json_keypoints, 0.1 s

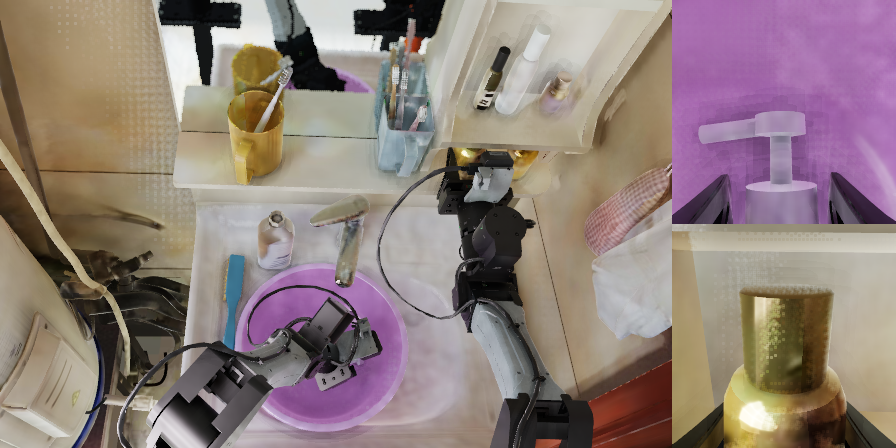R 551 -262 319, 100 2 8, 2 -100 2, 51. L 333 -92 -59, 17 -46 -87, -94 -34 -1, 48. Camera -8 28 1058, 50 -9 -86, -3 -100 9
{"right": {"points": [431.0, -264.2, 309.6, 550.1, -226.4, 318.0, 551.3, -297.7, 319.1]}, "left": {"points": [312.4, -37.4, 45.9, 300.7, -103.6, -59.2, 364.9, -80.5, -58.7]}}

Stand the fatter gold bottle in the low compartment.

{"right": {"points": [435.3, -259.8, 306.7, 555.0, -230.1, 313.8, 555.0, -289.2, 315.3]}, "left": {"points": [312.4, -37.5, 45.9, 300.5, -103.8, -59.2, 365.3, -80.5, -58.7]}}
